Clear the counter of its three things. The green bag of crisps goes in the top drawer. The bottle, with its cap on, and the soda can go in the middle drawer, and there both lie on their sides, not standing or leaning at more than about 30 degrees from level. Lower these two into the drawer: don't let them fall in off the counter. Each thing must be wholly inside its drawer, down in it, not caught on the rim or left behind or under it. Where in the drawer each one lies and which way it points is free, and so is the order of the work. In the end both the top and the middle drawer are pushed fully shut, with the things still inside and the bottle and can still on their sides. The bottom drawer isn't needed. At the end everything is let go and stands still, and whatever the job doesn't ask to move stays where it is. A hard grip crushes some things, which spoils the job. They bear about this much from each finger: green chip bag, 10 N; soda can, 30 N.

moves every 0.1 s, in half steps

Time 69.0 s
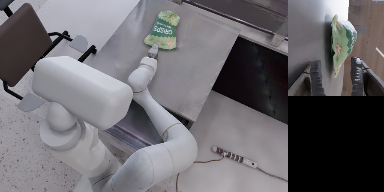C565 R518736425532526591492597476048e515677277

hold
hold
hold
R500506500
R500510500
R500512500
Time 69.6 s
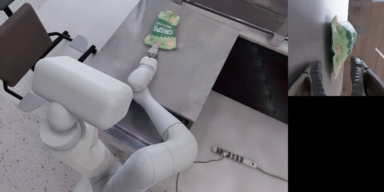C565 R518736426531525592492597476047e515677277

R500500500
hold
hold
hold
R504500514
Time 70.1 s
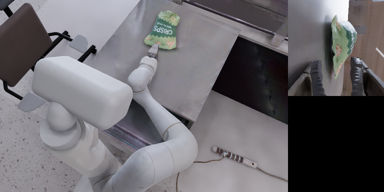C565 R518736426531526591492597476047e516678278

R511500529
R513500541
R515500544
R514500543502500499495
R513500541502500499495
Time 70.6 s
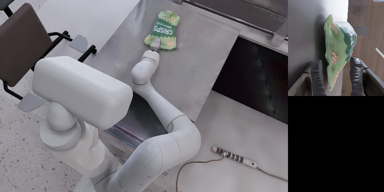C565 R521736435531525592492597476044e521681286

R509500530503500501488
R507498519501502502490
R505496509500502500477
R503492505502500499481
R504494502502500499490
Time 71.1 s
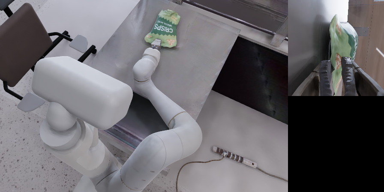C565 R522737439531526592492597476016e523682289

R503494501
R503494501
R503494501
R503494501
R503496501500500500492
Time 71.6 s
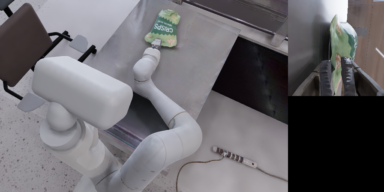C565 R522736439531525592492597476013e523682289

R502498499500500500492
hold
hold
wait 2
R500480496
R498460492
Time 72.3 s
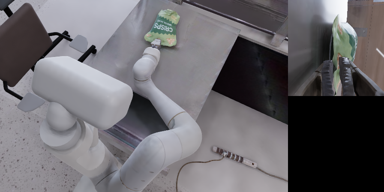C565 R521735439530526592492597475008e522681288

R497430488
R497412483
R500436488
R504472495
R506496499
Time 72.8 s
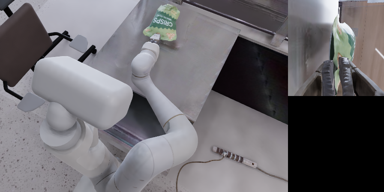C565 R520723436531525592492597476007e515676283

R506496499
R506496499
R504496500
R503498498
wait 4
R492498472498492501500
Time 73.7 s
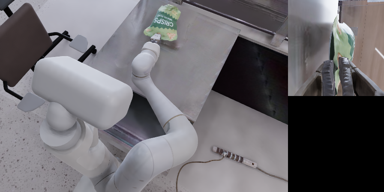C565 R521723436531525592492597476007e515676282

R486494443496482500500
R492490425495480499500
R499490449497488499500
R501492448496488500508
R487494437494480501500
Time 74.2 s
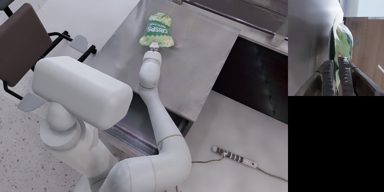C565 R516722421512530595495595470006e502670265

R495490426495480499500
R500492451496490498500
R498492450496488498500
R483494438494478501500
R478488434495478499500
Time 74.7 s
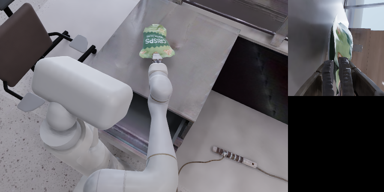C565 R516721404498535594499594465006e486663255

R471484464498482497500
R471486464499482498500
R469492446497476502500
R476492435496476500500
R487494459497486499500
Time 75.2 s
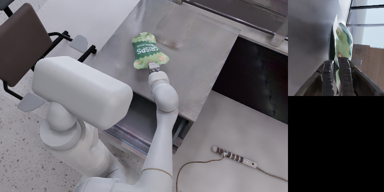C565 R509719391481537591506593463006e479662247

R486494457498486501500
R478494441498478501500
R483494431497478499500
R492496456497488499500
R490494457500488500500
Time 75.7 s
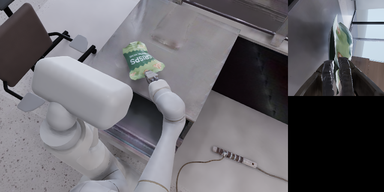C565 R504717378466539585512592463006e475662243

R478494441501480502500
R480494433500478500500
R490496457500486500500
R487494459501486502500
R473492444503480501500
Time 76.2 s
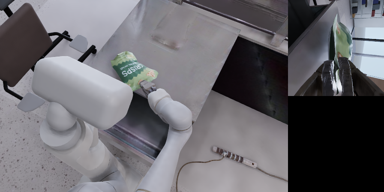C565 R498716364450538578518592466006e472662240

R473492437504478500500
R484496458502488499500
R480498460503488501500
R467498445505478501500e495504484
R465498439505476501500e494506483
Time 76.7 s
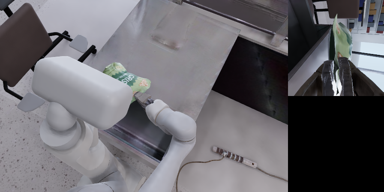C565 R491715350438536570524593473006e468663237

R473496467503484501500
R475510471502486499500
R464526456503480498500
R460532450503480498500
R474520469502488499500
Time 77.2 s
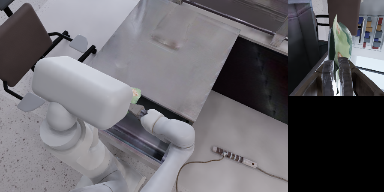C565 R484719339429535561529594480006e467663236

R485534483500494500500
R485558488497496499500
R483572487495496499500
R487544494
R495546503497500499500
